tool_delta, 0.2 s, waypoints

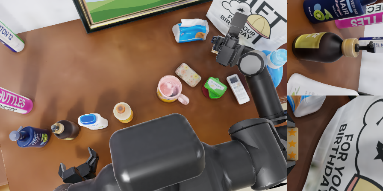R 334 972 434, 21 82 53, 93 0 -36, 54. L -258 959 -24, -43 50 75, 87 0 50, 107. Camera 1060, 0 98 21, 100 0 0

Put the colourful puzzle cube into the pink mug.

R493496489503500496459
